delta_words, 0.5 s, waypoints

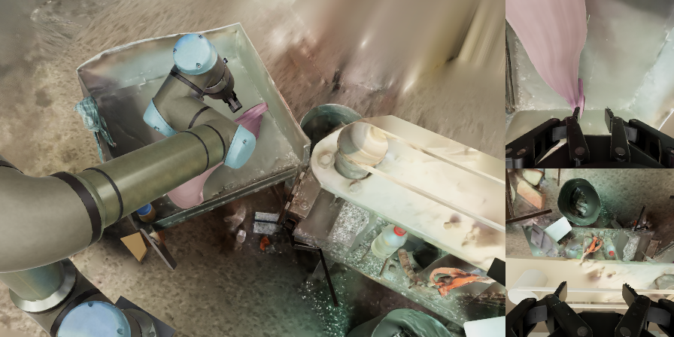R 397 563 118, 23 87 43, -88 0 47, 88. L -61 802 650, 15 90 42, -57 -27 78, 44. Camera 991, 0 88 48, 100 0 0

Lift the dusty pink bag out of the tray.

L right 78 down 35 near 1 tipaway 6 cw 2 tipleft 5
